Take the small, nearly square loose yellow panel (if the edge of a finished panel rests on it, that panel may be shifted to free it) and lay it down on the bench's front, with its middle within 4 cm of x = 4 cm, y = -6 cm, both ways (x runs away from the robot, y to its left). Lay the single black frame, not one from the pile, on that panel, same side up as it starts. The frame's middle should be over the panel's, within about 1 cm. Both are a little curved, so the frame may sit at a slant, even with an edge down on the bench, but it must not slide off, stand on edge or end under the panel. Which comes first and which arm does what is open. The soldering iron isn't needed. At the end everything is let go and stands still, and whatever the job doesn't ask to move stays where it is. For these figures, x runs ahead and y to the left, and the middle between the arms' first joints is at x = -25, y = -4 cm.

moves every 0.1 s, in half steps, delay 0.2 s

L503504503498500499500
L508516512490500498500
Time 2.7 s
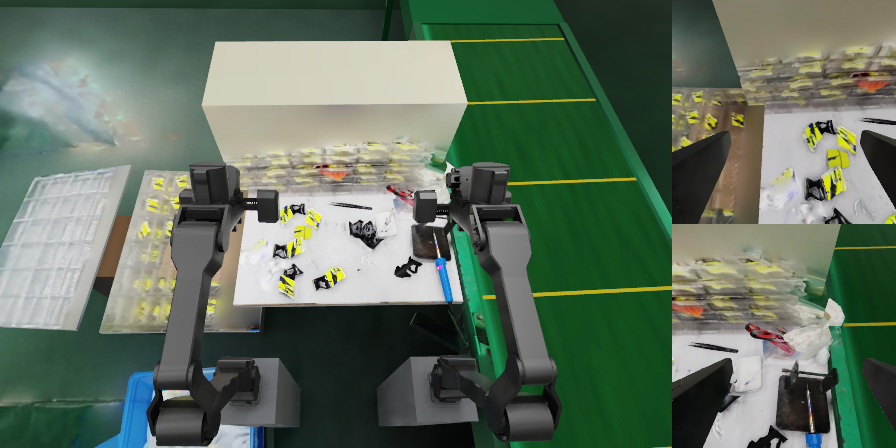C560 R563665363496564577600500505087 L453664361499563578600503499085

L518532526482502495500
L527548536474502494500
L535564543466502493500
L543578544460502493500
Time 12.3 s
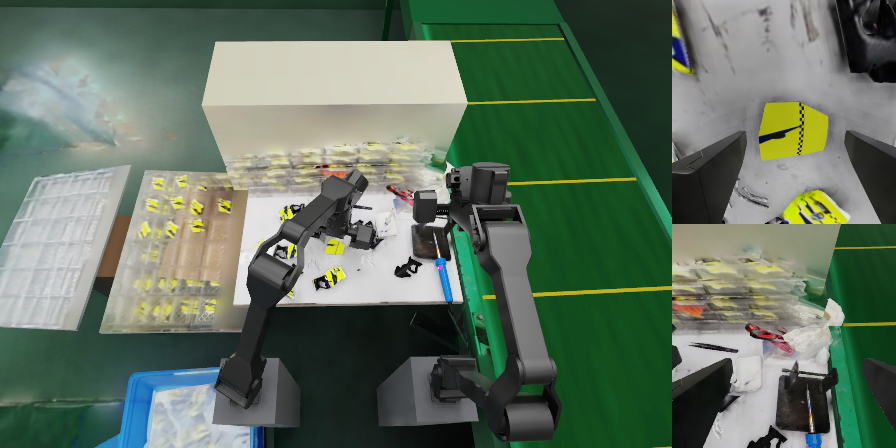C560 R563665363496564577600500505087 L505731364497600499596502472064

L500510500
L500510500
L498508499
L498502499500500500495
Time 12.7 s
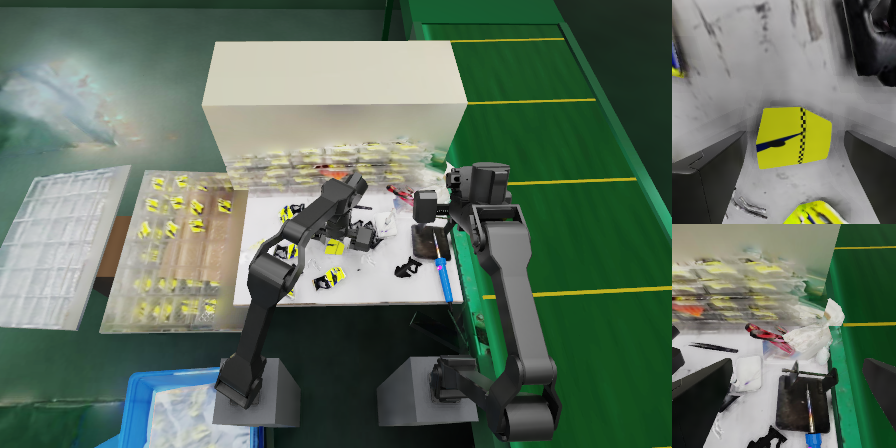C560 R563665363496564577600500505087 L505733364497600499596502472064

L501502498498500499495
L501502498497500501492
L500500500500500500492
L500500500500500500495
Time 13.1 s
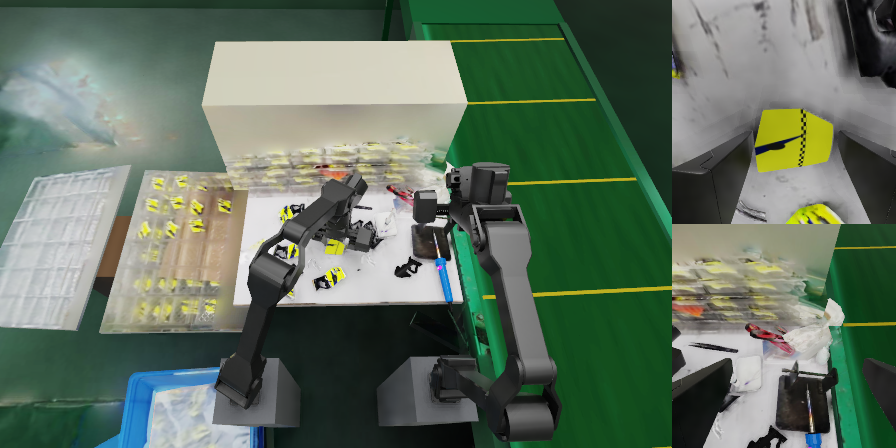C560 R563665363496564577600500505087 L505734364497600499596502472056

L498502499500500500492
L500500500500500500492
L498500499499500502492
L501500498500500500492
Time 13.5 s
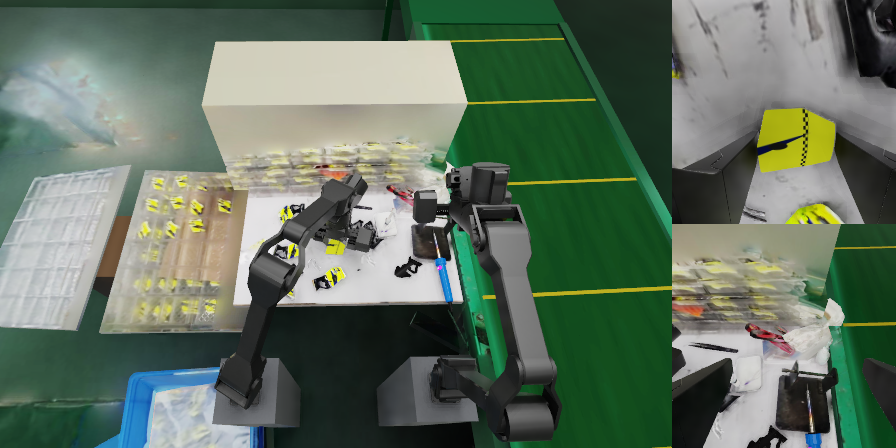C560 R563665363496564577600500505087 L505734364497600499596502472047

L500502500500500500495
L500500500500500500495
L500494500500500500506
L500492500
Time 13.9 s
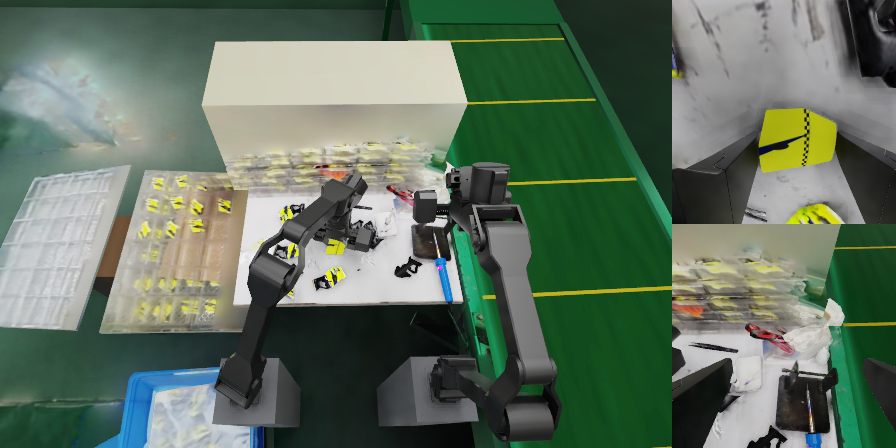C560 R563665363496564577600500505087 L505734364497600499596502472046

L502486501
L500482500
L500476500
L500472500
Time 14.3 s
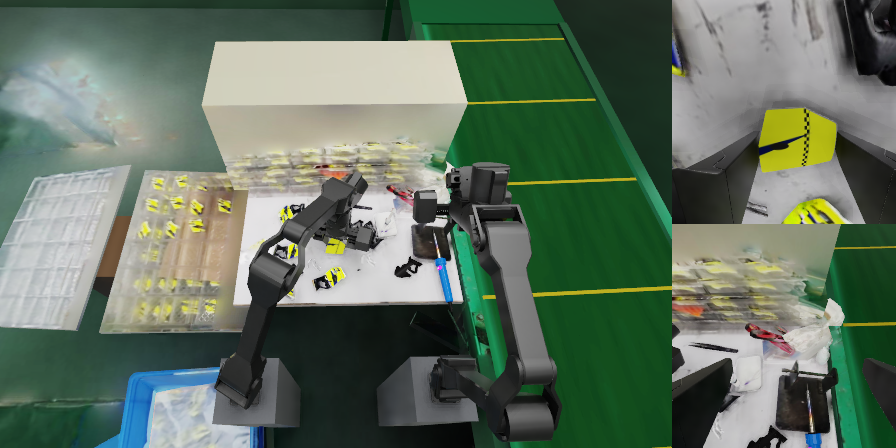C560 R563665363496564577600500505087 L505733364497600498596503472046

L502470501
L501472503
L499482502
L499492502
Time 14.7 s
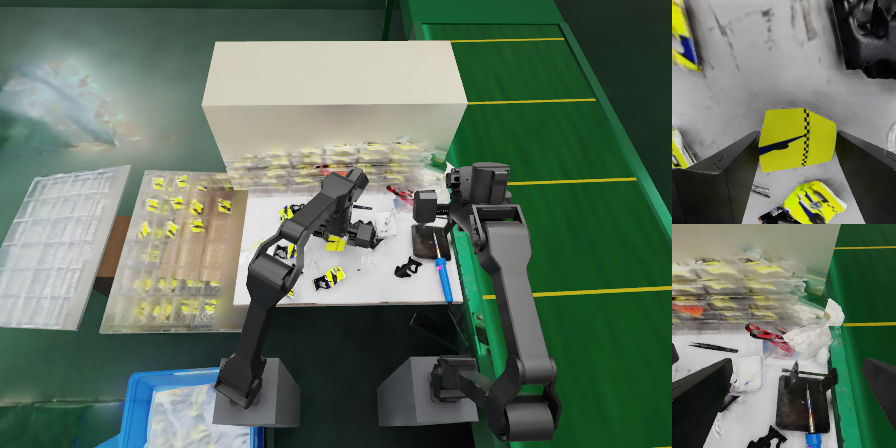C560 R563665363496564577600500505087 L505728364497600498596503472046

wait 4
L503500497500506500500
L511500489500518500500
L522500476500534500500
L533500465500548500500
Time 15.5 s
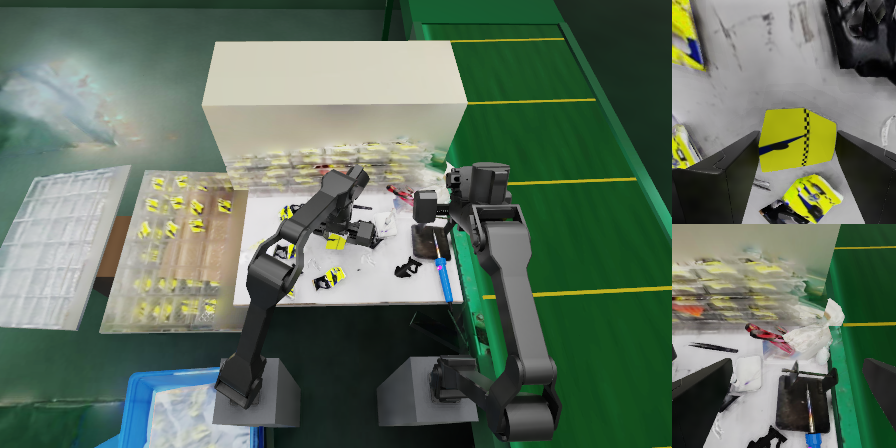C560 R563665363496564577600500505087 L505726364497600498595503470046

L537500459500558500500
L540500453500566500500
L538500451500570500500
L537500450500568500500
